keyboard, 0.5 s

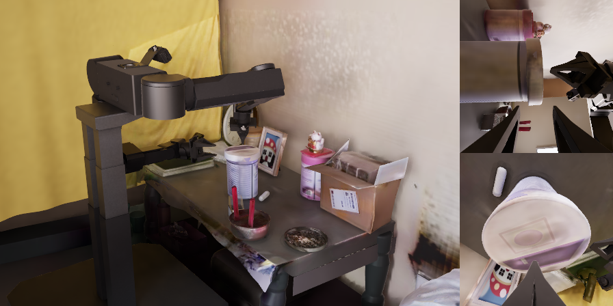R 50 648 1911, 0 98 18, -100 -1 4, 0. L -66 701 1953, 93 -7 -35, -7 -100 2, 38. Camera 870, 0 34 94, 100 0 0

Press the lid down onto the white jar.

R> d1 f24 s3 L> a12 f1 w5
